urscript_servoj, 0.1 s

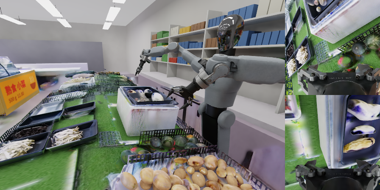R joints -103 -37 7 40 -68 33 75, 482 -711 352, 50 27 -82, -3 95 30, 102. L joints 138 20 -107 -107 -21 5 53, 535 172 322, 43 -52 -73, -71 30 -63, 102. Camera 929 792 593, -31 -90 -29, -95 33 0
servoj([-1.7895, -0.6466, 0.1158, 0.6968, -1.1868, 0.5783, 1.3078]) # right
rq_move(0) # right
servoj([2.4046, 0.3411, -1.8645, -1.8636, -0.3673, 0.0868, 0.9223]) # left
rq_move(0) # left

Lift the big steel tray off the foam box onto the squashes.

servoj([2.3937, 0.5680, -1.8377, -1.8178, -0.2647, -0.0006, 0.9252]) # left
